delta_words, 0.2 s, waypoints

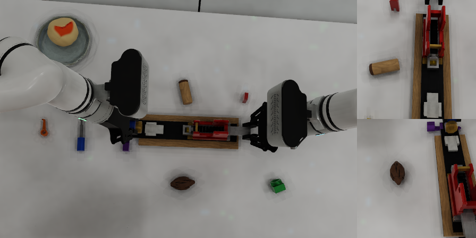R 136 876 161, -50 87 2, 4 0 100, 16. L -88 861 170, 27 96 -1, -4 0 -100, 18. Camera 910, 0 98 21, 100 0 0

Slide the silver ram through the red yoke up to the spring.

R left 10 away 1 tipaway 0 close 15 L right 0 tipaway 0 close 9
